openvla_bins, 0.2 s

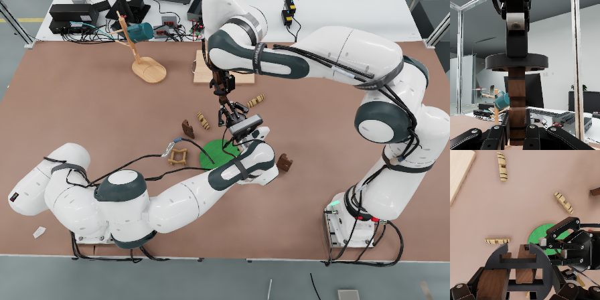R -13 -237 963, 1 44 90, 50 78 -38, 83. L -5 -190 1023, -48 -84 24, 87 -44 20, 21. Camera 1123, -1 -44 -90

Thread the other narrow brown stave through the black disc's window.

128 128 128 128 128 128 125 128 124 120 128 128 128 0
